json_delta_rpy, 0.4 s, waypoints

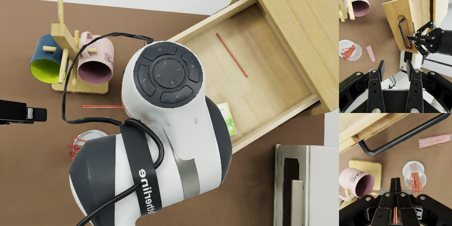R 631 -142 338, 3 5 -100, -99 -10 -4, 3. L 594 40 419, 4 -76 -65, 4 -65 76, 45. Camera 553 -140 1010, 10 -8 -99, 5 -99 9

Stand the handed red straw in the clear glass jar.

{"right": {"position": {"x": -22.3, "y": 42.9, "z": -4.0}, "rotation": {"roll": 7.0, "pitch": 2.3, "yaw": -1.5}, "grip": 0.00}, "left": {"position": {"x": 0.8, "y": -16.0, "z": -14.0}, "rotation": {"roll": 0.0, "pitch": 0.1, "yaw": 0.0}}}
